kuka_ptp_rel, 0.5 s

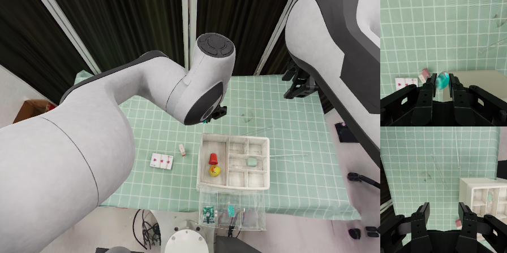R joints 0 -5 4 -107 1 102 48, 534 -205 409, 0 1 -100, -100 -2 0, 46. L joints 15 8 -44 -120 7 126 -74, 502 -1 232, 1 0 -100, -4 -100 0, 19. Camera 218 20 842, 38 3 -93, 10 -100 1

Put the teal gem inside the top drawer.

R: GRIP(46.1)
L: PTP_REL {A1 -1.49, A2 -15.41, A3 -1.93, A4 -4.96, A5 -12.73, A6 -6.06, A7 3.36}
L: GRIP(0.0)
